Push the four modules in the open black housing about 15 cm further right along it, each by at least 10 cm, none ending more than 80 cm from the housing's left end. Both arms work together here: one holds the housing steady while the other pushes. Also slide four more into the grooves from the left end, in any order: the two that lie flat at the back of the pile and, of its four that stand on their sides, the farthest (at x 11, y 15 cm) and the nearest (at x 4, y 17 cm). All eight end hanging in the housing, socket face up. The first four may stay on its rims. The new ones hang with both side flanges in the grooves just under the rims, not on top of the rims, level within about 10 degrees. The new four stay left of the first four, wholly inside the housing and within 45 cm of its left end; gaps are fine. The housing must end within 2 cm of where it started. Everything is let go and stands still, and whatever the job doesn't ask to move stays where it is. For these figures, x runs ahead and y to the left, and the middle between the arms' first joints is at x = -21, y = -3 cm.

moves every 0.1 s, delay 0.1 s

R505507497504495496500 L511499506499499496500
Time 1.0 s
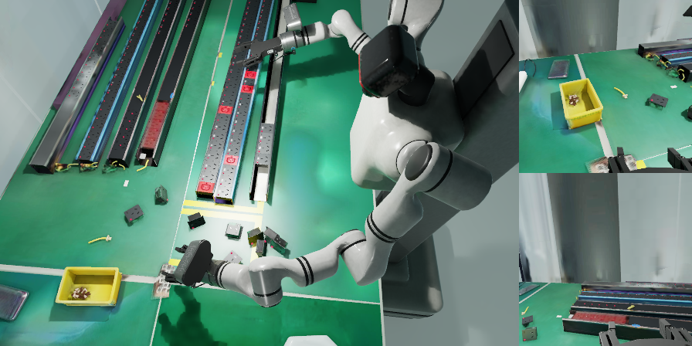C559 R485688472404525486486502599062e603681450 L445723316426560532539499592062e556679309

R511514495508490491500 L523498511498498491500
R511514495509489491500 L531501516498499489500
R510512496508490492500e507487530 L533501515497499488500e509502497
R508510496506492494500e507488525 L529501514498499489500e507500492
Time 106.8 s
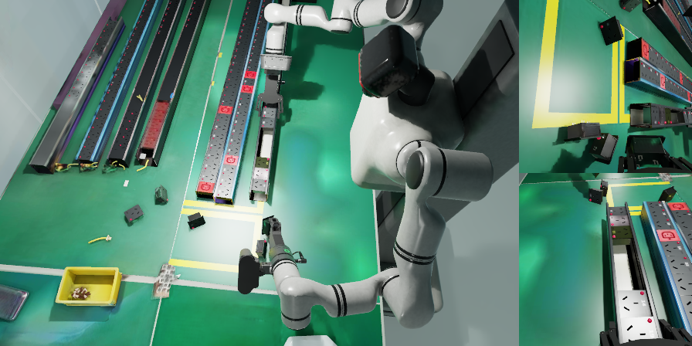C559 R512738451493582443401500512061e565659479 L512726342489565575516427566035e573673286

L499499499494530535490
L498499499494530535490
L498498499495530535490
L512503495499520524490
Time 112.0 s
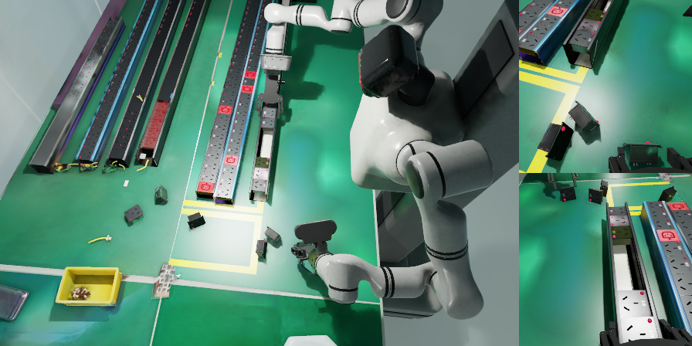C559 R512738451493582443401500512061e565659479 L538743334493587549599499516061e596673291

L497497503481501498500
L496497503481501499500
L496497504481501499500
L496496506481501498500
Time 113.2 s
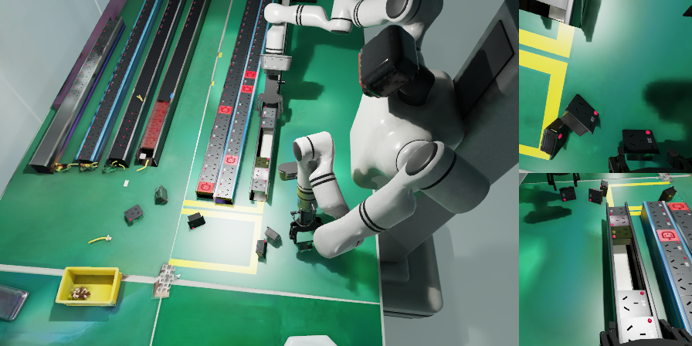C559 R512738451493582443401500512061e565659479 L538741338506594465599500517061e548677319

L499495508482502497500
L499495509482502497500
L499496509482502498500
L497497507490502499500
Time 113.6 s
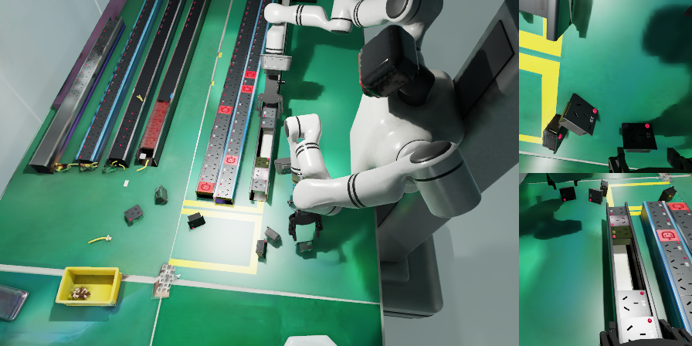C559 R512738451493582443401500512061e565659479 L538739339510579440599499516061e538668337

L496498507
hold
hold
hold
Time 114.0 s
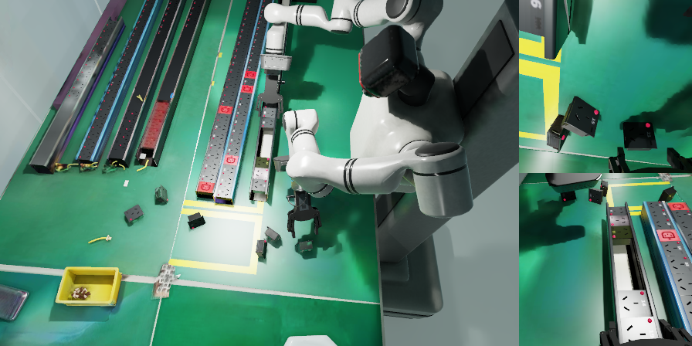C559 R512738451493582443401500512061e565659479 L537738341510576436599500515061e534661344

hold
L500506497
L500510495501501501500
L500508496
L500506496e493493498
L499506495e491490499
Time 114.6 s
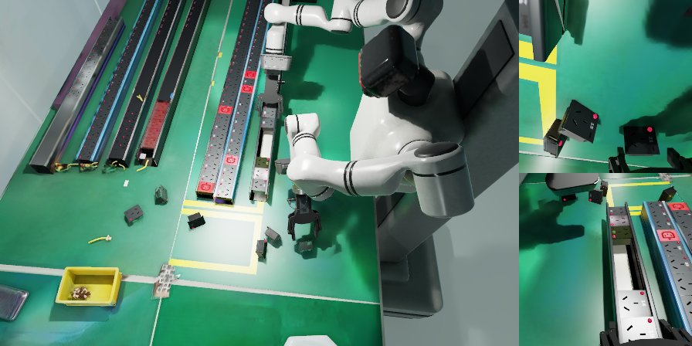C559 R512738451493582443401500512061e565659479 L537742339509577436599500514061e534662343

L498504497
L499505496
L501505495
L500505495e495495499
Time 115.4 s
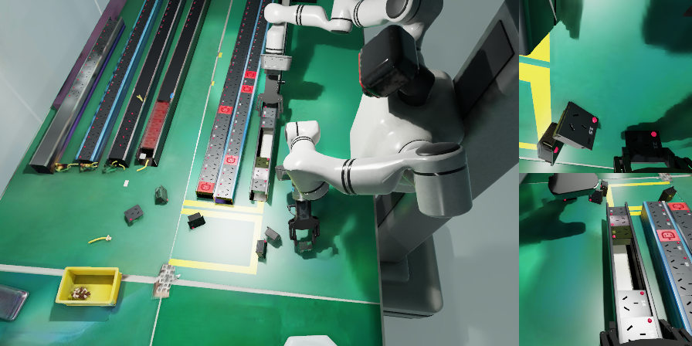C559 R512738451493582443401500512061e565659479 L537745336509577437599500514049e531659342

L500500500500500500460
L500500500500500500460
hold
hold
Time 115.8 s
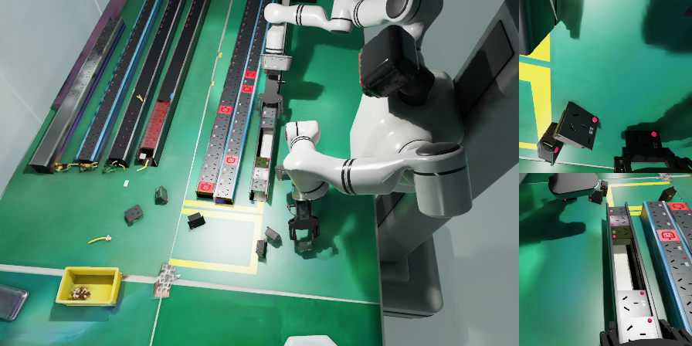C559 R512738451493582443401500512061e565659479 L537745336509577437599500514048e530658342

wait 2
L497491501501500500490
L495482503503500500490
L489484505510500500490
L485489507516501500490
L482492505517500500490e480479458
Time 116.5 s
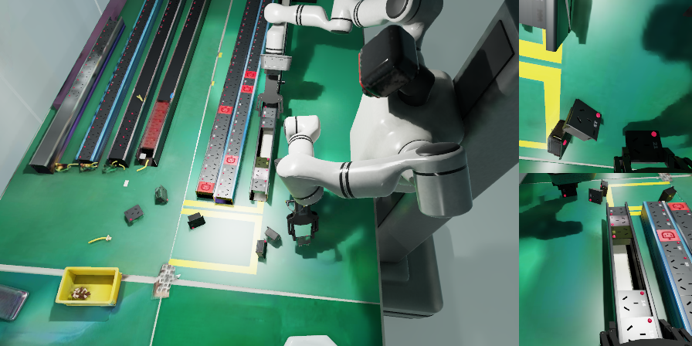C559 R512738451493582443401500512061e565659479 L535740339508583445599498511048e526655335

L482492506517499500490e485479458
L482492506518500501490
L483493506518500501490
L482493506517500501490
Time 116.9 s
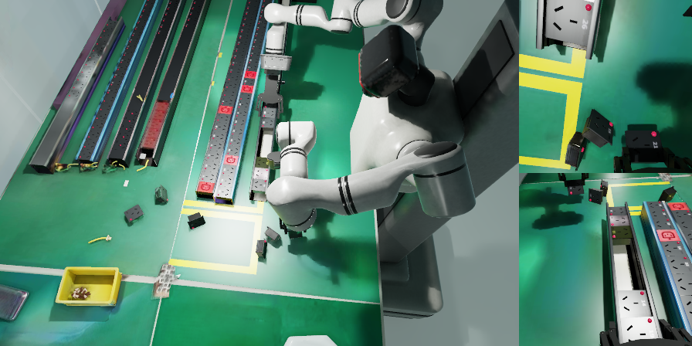C559 R512738451493582443401500512061e565659479 L529736343508595469599494508048e521648318

L481494506517500501490
L482496507518500501490
L483497506518500501490
L483499506518500501490
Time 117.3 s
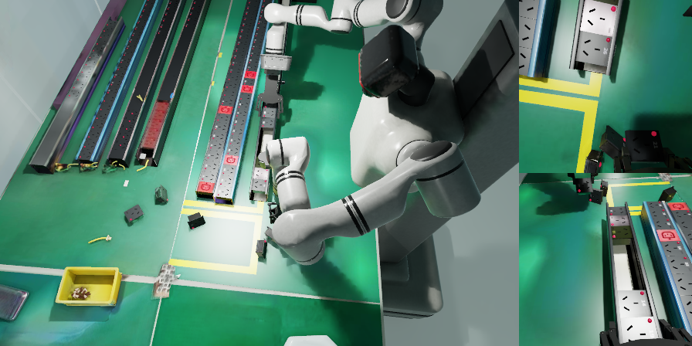C559 R512738451493582443401500512061e565659479 L522734348507600496600493504048e524645301

L483500507517500501490
L484502507517500501490
L483504508518500501490
L484505507518499501490
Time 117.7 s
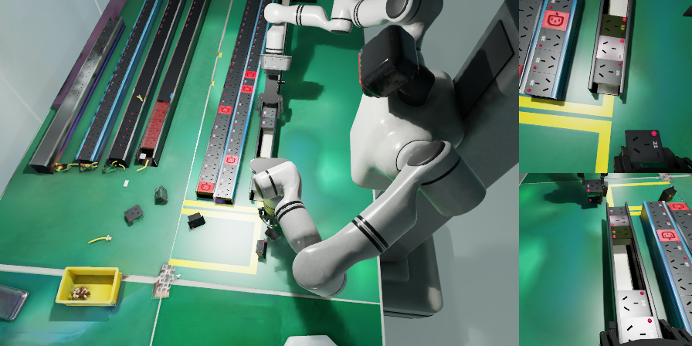C559 R512738451493582443401500512061e565659479 L515734352505597522600495498048e532646287

L485506508518499501490
L486507507518499501490
L486507509518499501490
L487508511518499501490
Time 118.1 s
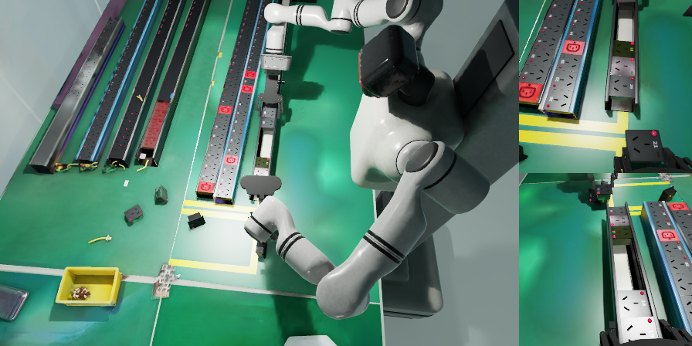C559 R512738451493582443401500512061e565659479 L508737355503588547600499495048e541651280

L488507512518499501490
L494504508511499500490
L497503509508499499490
L494503510509500501490
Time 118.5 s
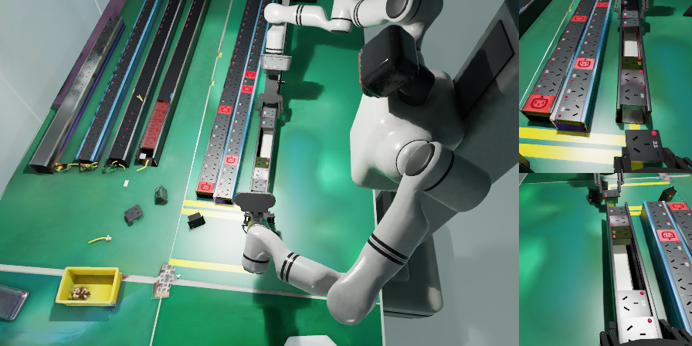C559 R512738451493582443401500512061e565659479 L503739358502578563600502495048e546658282

L495504509509499500490
L498502507506499499490
L500500507
L500500508
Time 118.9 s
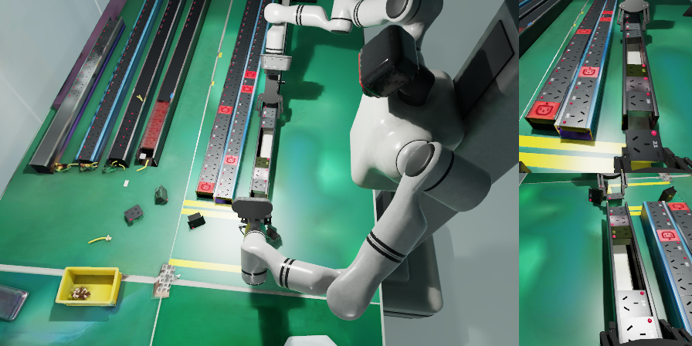C559 R512738451493582443401500512061e565659479 L502740361501571570600503495048e547661285

L500501509
L501501509
L500500507
L499500503
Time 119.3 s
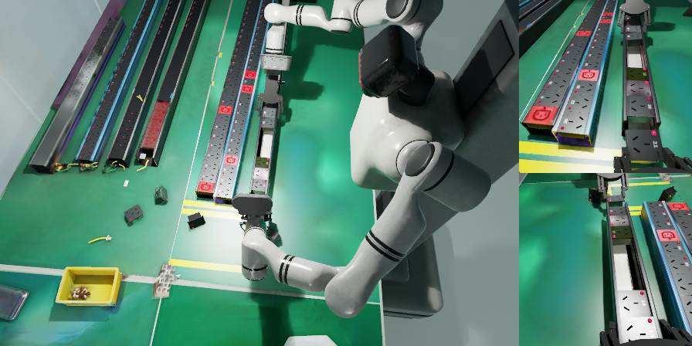C559 R512738451493582443401500512061e565659479 L502741364501571570600503496048e547662286

hold
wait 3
L501499503
L501499504498500500490
L501499505
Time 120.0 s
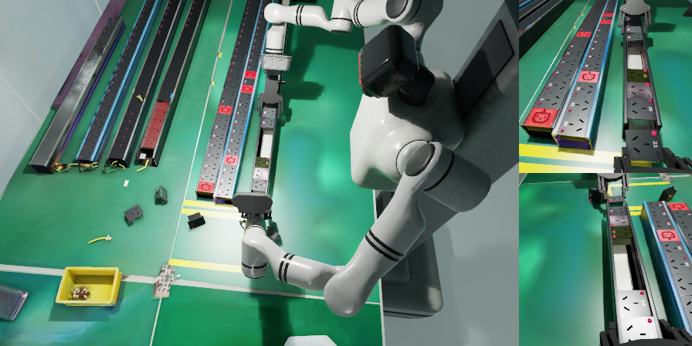C559 R512738451493582443401500512061e565659479 L502741365501571570600503496048e546662286

L500499504
L500500503
L500500503
L501501503
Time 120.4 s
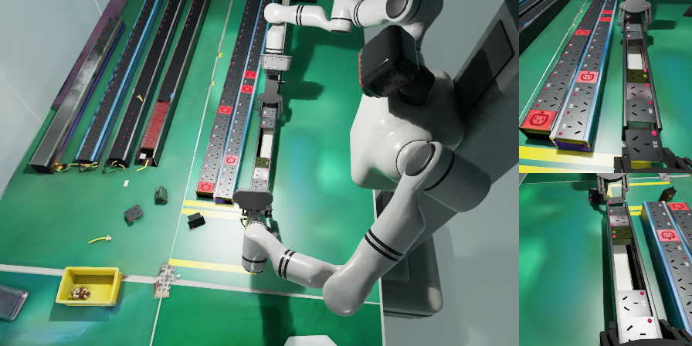C559 R512738451493582443401500512061e565659479 L502741366501573569600503495048e546662286

L501501503
L501501502
L501502500
L501500501499500500490
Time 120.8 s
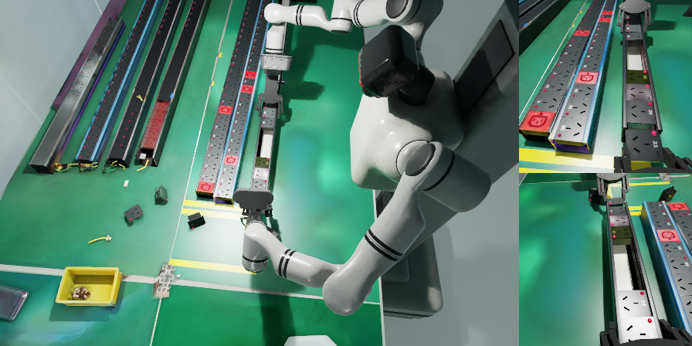C559 R512738451493582443401500512061e565659479 L502741367501572569600503495049e546662287

L501499502498500501490
L501499501498501500490
L502499502500502499490
L502500502500502498490
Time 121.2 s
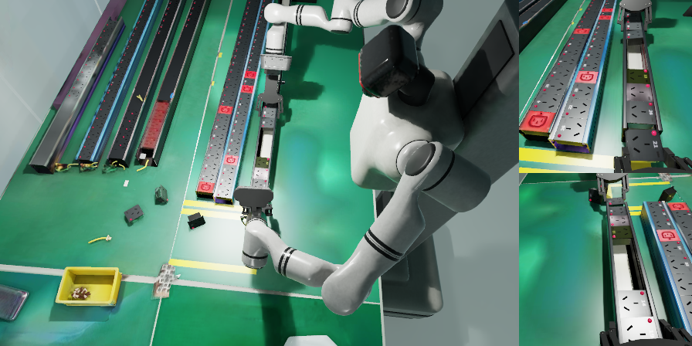C559 R512738451493582443401500512061e565659479 L502741367501574568600503495049e545662287

L502500502500501497490
L502499503499501497490
L501499502498501498490
L500499502498502500490
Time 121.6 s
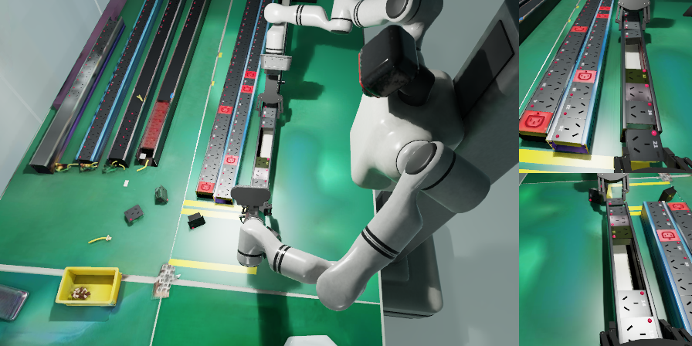C559 R512738451493582443401500512061e565659479 L502741367505575566600500494049e543661288

L500498503499504502490
L499498504498504502490
L499498504498503501490
L499498502
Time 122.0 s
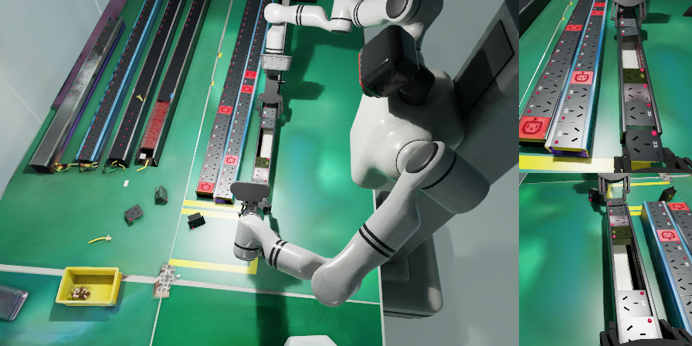C559 R512738451493582443401500512061e565659479 L502740368506577564599501489048e541660289

hold
hold
hold
L500499503499500499508
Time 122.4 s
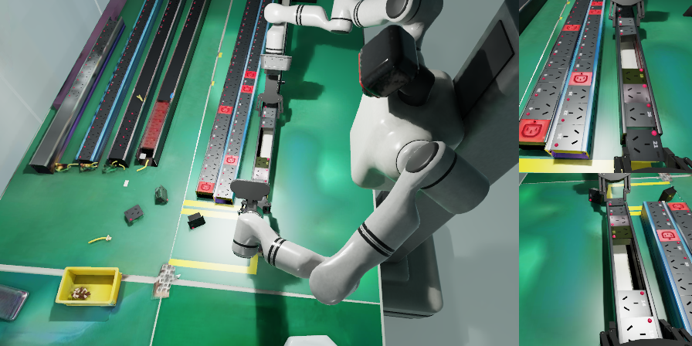C559 R512738451493582443401500512061e565659479 L502740368507577563599502488048e540659290

L500498506497500499500
L500498506
L500498506
L500499507
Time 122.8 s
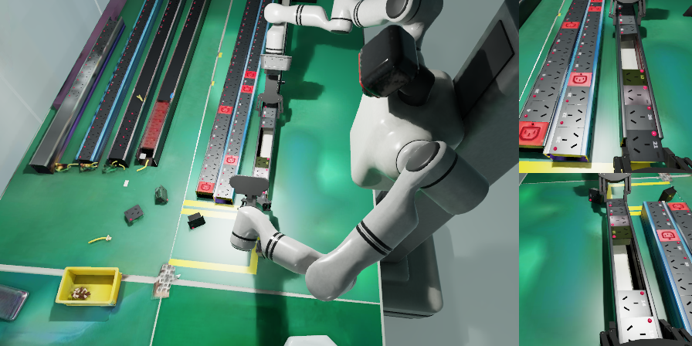C559 R512738451493582443401500512061e565659479 L502740370507579561599500488049e538659291

L500499509
L500499508
L500499505
L500499503
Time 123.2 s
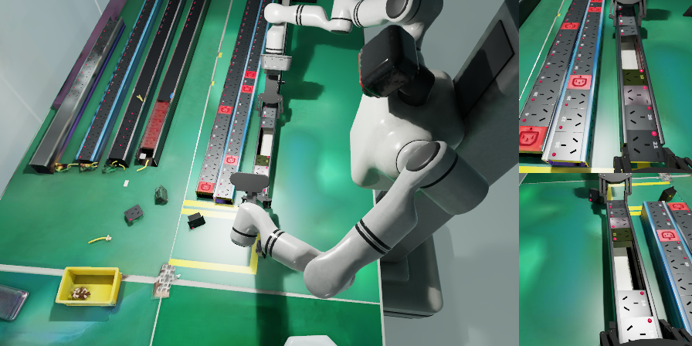C559 R512738451493582443401500512061e565659479 L503740372508579561599500488049e538659291

L500499502
L500499502
L500499502
L500499502
L500499502
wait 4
L499499501500500500514
L499500501500500500511
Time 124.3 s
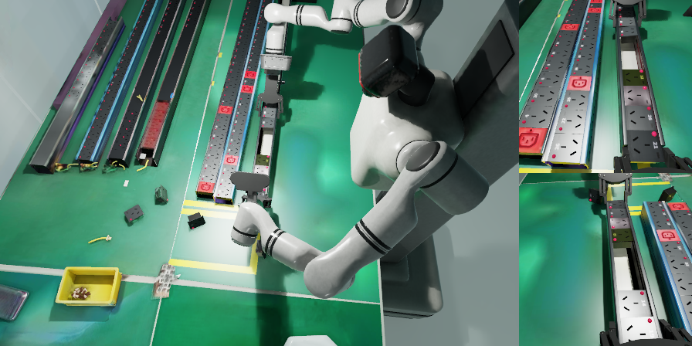C559 R512738451493582443401500512061e565659479 L502740372507579561599500488051e538659291

L500502498499500500506
L500502496
L500502496
L501502497
